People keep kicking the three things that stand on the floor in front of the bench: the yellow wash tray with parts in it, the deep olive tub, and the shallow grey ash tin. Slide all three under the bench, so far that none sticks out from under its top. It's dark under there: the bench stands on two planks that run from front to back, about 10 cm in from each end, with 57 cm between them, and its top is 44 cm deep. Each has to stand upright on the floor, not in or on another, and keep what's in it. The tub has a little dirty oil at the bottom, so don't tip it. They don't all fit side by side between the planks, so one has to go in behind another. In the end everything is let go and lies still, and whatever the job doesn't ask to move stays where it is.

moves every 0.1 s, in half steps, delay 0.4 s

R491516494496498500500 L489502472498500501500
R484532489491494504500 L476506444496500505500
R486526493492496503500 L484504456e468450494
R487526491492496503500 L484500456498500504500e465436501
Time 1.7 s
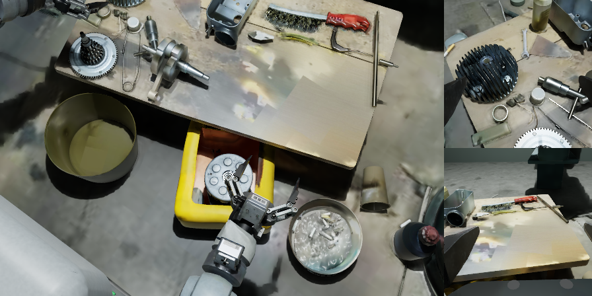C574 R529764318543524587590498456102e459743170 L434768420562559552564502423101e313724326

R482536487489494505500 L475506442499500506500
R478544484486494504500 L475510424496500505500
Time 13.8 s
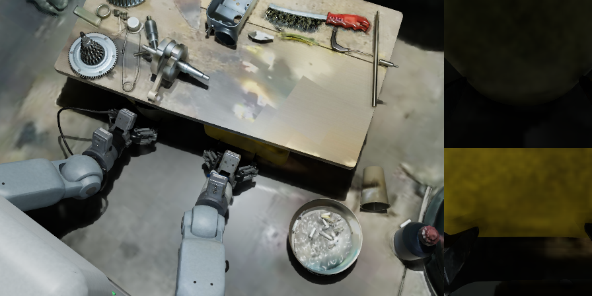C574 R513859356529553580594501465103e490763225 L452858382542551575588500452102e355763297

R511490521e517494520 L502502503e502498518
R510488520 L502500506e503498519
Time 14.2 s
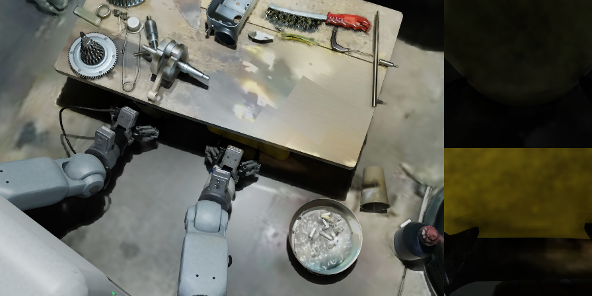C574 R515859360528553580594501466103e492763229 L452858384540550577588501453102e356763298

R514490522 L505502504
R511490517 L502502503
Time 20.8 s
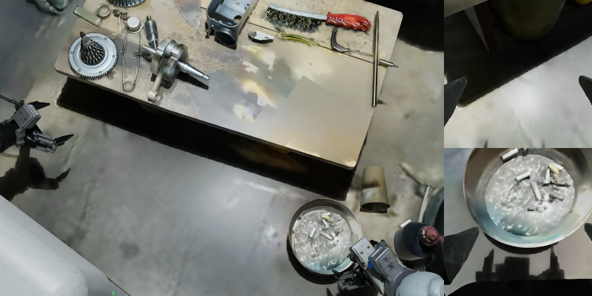C574 R577840278472591531577501564103e539722209 L405822361558566548563501423102e301703322

R515506490497496499500 L486500504
R513502494 L489500502e497496495
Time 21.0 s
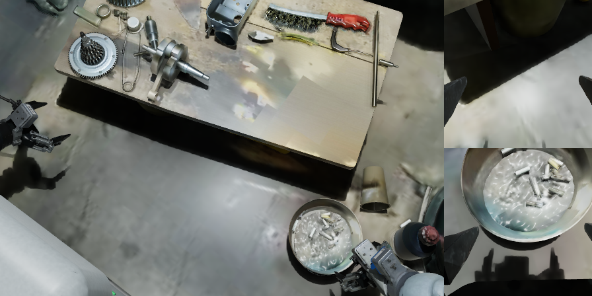C574 R579841278472591531575501566103e539722210 L403822362557567547563501422102e301702323

R508500497 L493502500
R503500498 L496502500
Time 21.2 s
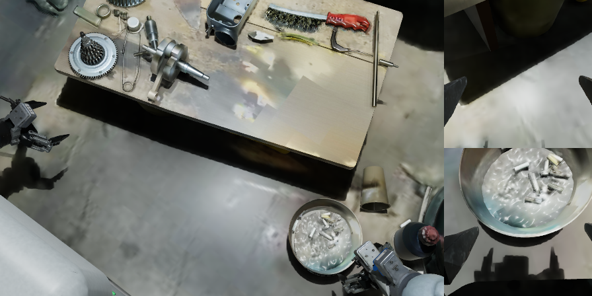C574 R580842277472591530574501567103e539723212 L403821361559566546562500421102e301701324

hold
hold
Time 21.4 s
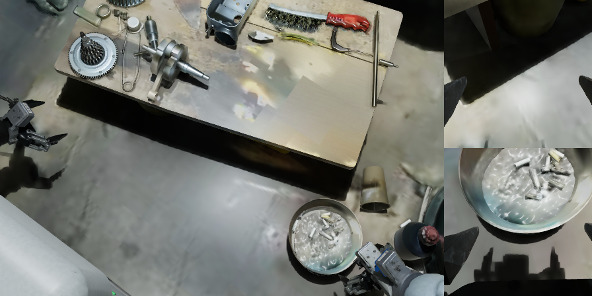C574 R581842276472591529574501567103e539723213 L402821362559566546562500421102e301700324

hold
hold
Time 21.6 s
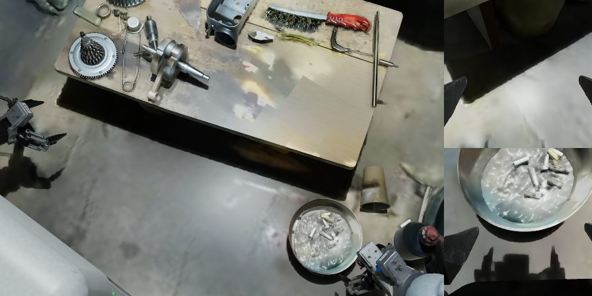C574 R581842276472591529574501567103e539723213 L402821362559566546562500421102e301700323

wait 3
R500530500
R497560499
R494548499
R498546497
R502558499
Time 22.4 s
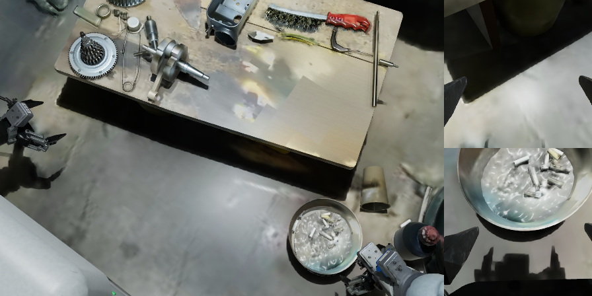C574 R582844276472591529574501568103e539725216 L402821362559566546562501421102e301700323

R491558501
R487532509
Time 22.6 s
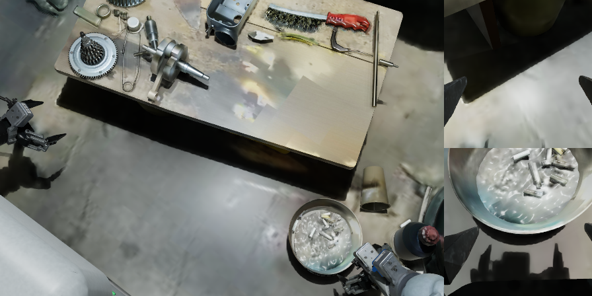C574 R580850277471591529573502568103e538728221 L402821362559566546562501421102e301700323

R484512512499506498500e499502458
R452504526501500502500e501500428
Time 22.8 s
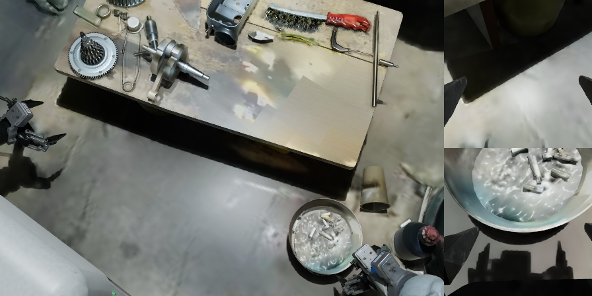C574 R580855277472591529573501568103e536731228 L402821362559566546562501421102e301700323

R429500538505494504500
R438498537505492504500
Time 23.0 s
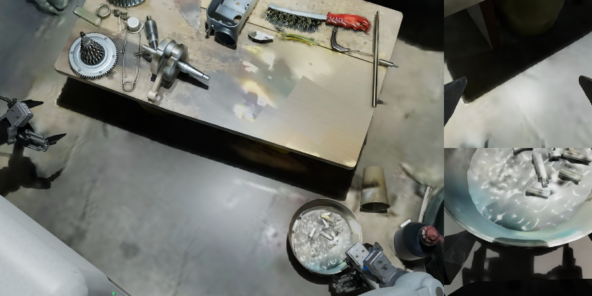C574 R579859278472592529574501567103e534733232 L402821362559566546562501421102e301700323

R440498532505494504500
R438498530504496502500
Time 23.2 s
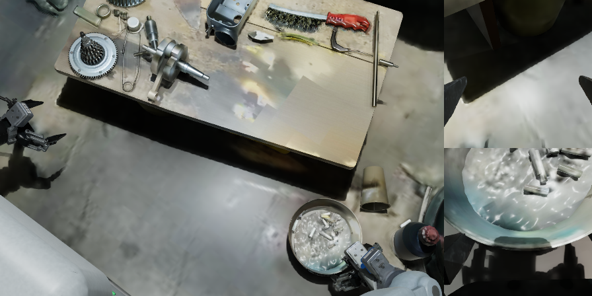C574 R576860279473592529575501566103e534733227 L402821362559566546562501421102e301700323

R425498531505496504500
R442498528503496505500
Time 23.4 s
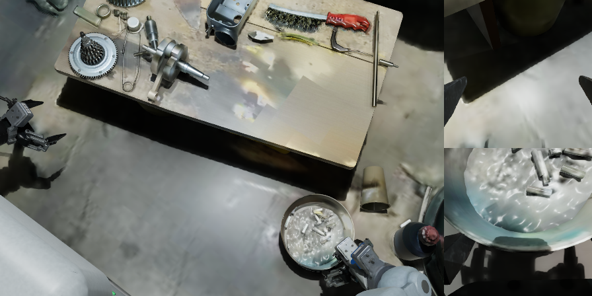C574 R569860283471591530573501568103e534733223 L402821362559566546562501421102e301700323

R444498527503496505500
R440498529504496502500
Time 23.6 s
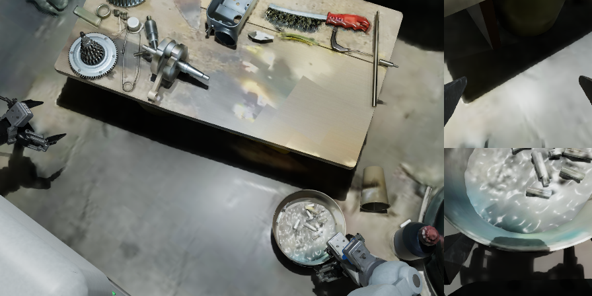C574 R565860285471591530573501568103e533733219 L402821362559566546562501421102e301700323

R421498536505494504500
R442498525503496505500
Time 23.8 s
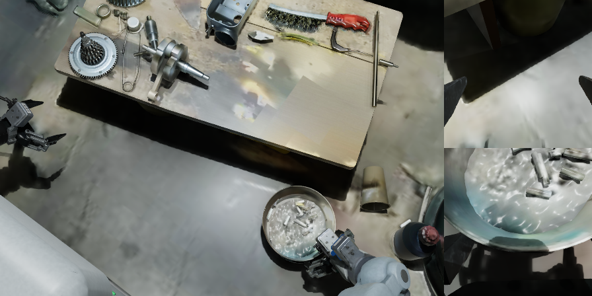C574 R558860288469590531572501569103e533733217 L402821362559566546562501421102e301700323

R445498521503496505500
R438500526
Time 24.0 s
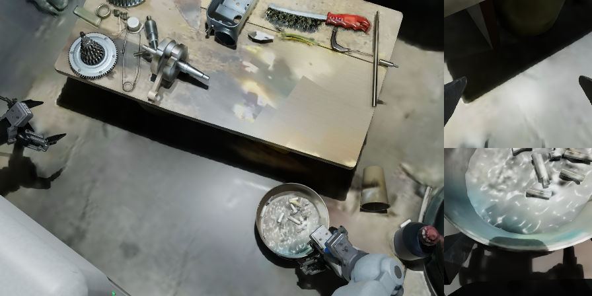C574 R554860290469590531572501570103e532734215 L402821362559566546562501421102e301700323

R419498533503496505500
R440498524503496505500
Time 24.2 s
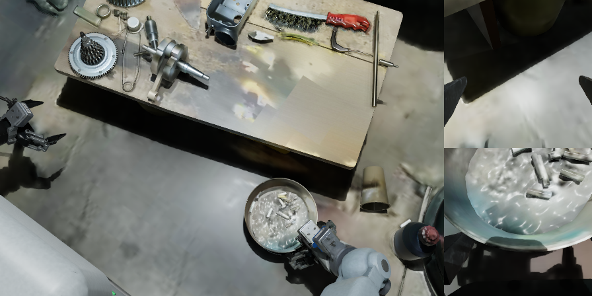C574 R548860293467589532571501571103e532734214 L402821362559566546562501421102e301700323

R441498523
R435500525501502502500
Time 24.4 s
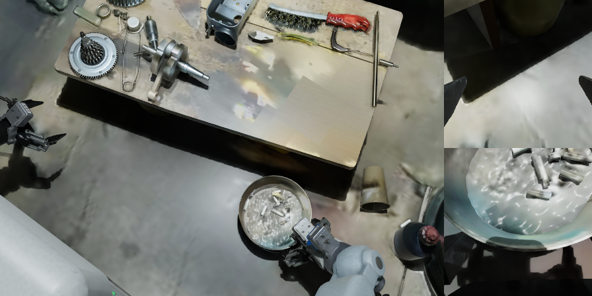C574 R544860295467589532571501571103e531734213 L402821362559566546562501421102e301700323

R420498530e481516486
R439498520
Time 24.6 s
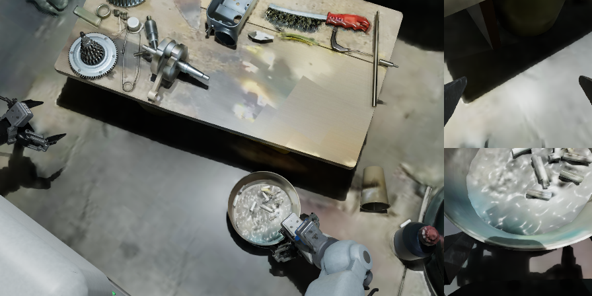C574 R537860298465588533570501572103e531735213 L402821362559566546562501421102e301700323

R438496526505500504500
R437496528
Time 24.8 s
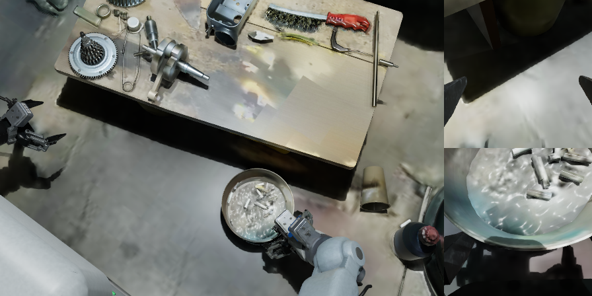C574 R534860300466588533570501571103e530736212 L402821362559566546562501421102e301700323

R421496532
R436496527
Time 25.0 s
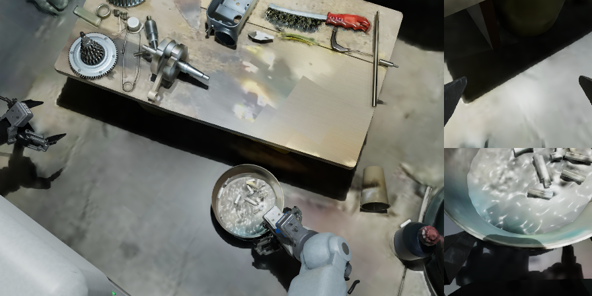C574 R526860302465587533570501571103e528737211 L402821362559566546562501421102e301700323

R439496523503498505500
R437498524
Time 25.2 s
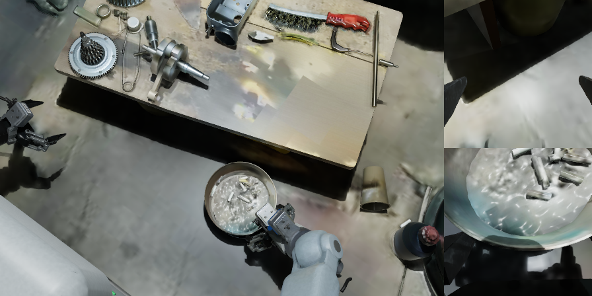C574 R522860304466587535571500570103e527738210 L402821362559566546562501421102e301700323

R420498530502500503500
R434496523
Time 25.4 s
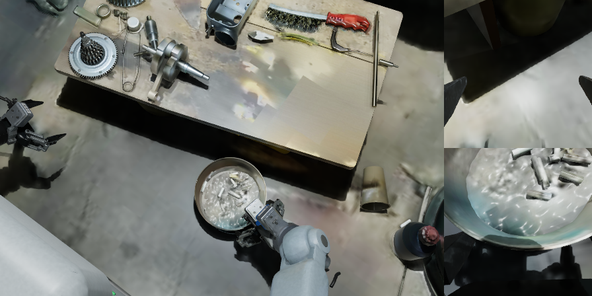C574 R515860308464587535571500571103e526739210 L402821362559566546562501421102e301700323

R439498520502500503500
R439498523
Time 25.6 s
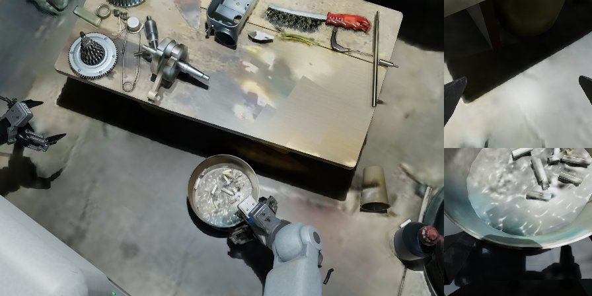C574 R511860309465587535571500570103e525741211 L402821362559566546562501421102e301700323

R420496530503500505500
R434494523503498505500
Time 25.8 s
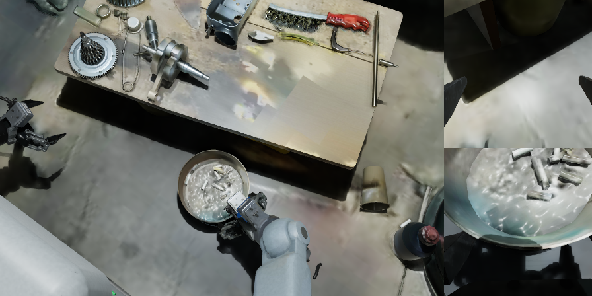C574 R504859312464586536571500570103e523742211 L402821362559566546562501421102e301700323

R442498521
R439500523501502502500
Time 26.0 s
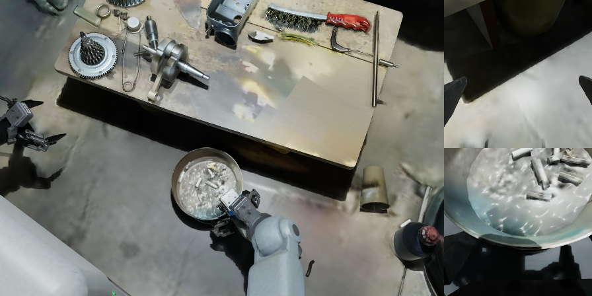C574 R500860314465586537572500569103e522744212 L402821362559566546562501421102e301700323

R417496530e465528508
R436496519
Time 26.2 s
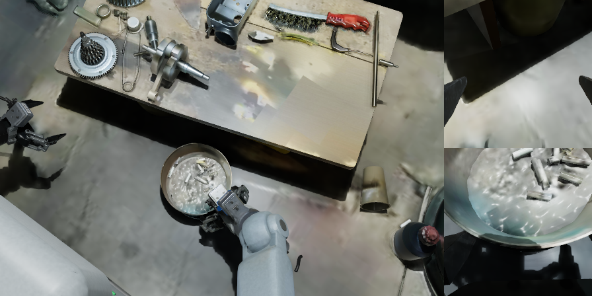C574 R493859317463585538572500570103e520745213 L402821362559566546562501421102e301700323

R440494522503500505500
R441496526
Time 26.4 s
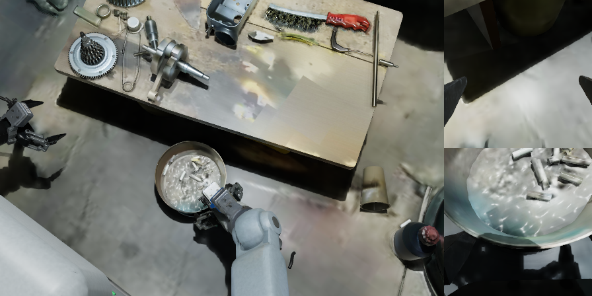C574 R489860319464585538573500569103e518747214 L402821362559566546562501421102e301700323

R422496531502502503500
R438494521
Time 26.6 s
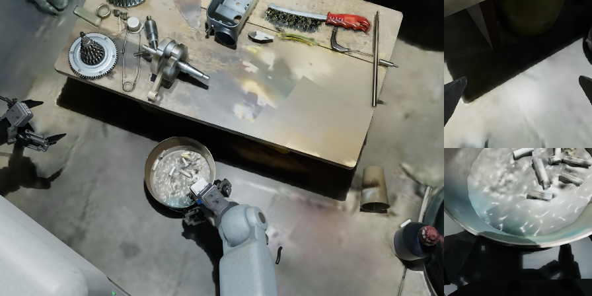C574 R481860321463585538572501569103e516749215 L402821362559566546562501421102e301700323

R441496516502508503500
R439498520502516503500
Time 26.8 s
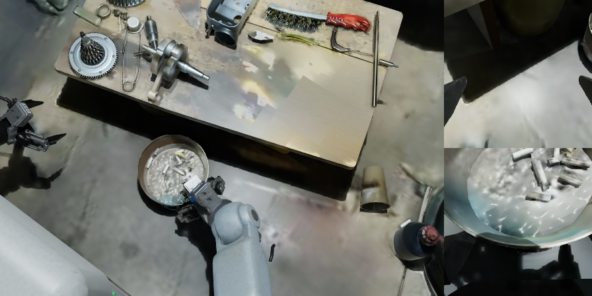C574 R479860323463585539573500569103e514751215 L402821362559566546562501421102e301700323

R428496520503516505500
R435494521503524505500
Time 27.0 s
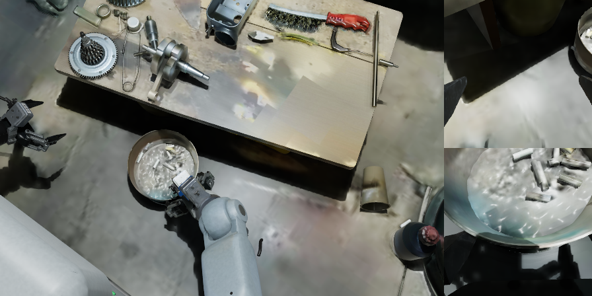C574 R470859326462584540573500568103e511753217 L402821362559566546562501421102e301700323

R445494521502534503500
R448494519503538505500
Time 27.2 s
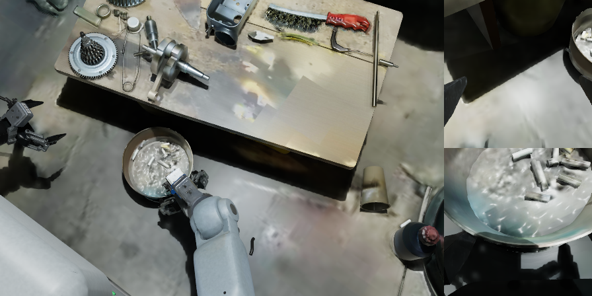C574 R467860328465584542577500564103e507755217 L402821362559566546562501421102e301700323

R451492517504538507500
R461496518505538504500
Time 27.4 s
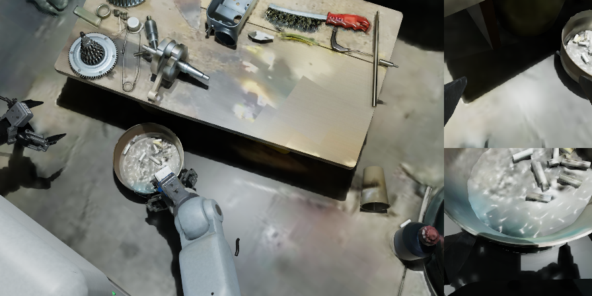C574 R461860330468583546582500557103e501758215 L402821362559566546562501421102e301700323

R466496522505538504500
R471496528508538505500
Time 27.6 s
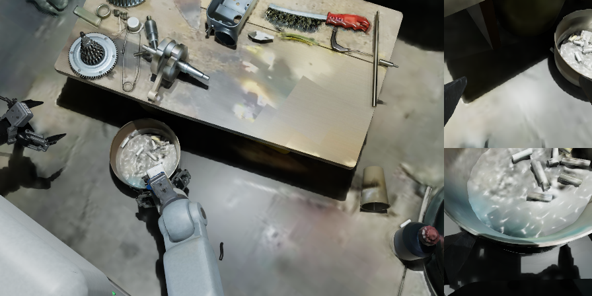C574 R457860332473582550587500549103e496760214 L402821362559566546562501421102e301700323

R478500533508538505500
R492502550511532502500
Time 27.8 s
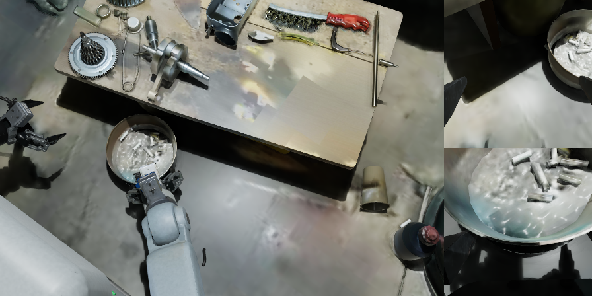C574 R453859335481581556594500533103e485762211 L402821362559566546562501421102e301700323

R504502566516526502500e470510543
R512502545510514501500e506506534
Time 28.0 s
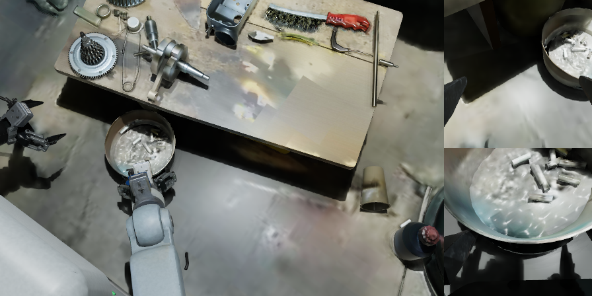C574 R450859338488579560598500520103e476764211 L402821362559566546562501421102e301700323

R519502545509504499500
R522500560514504500500
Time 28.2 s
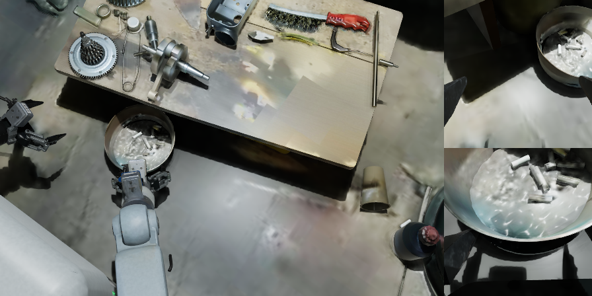C574 R448859342494577564600501508103e469765213 L402821362559566546562501421102e301700323

R522498553512504500500
R523500554512504500500e526502548
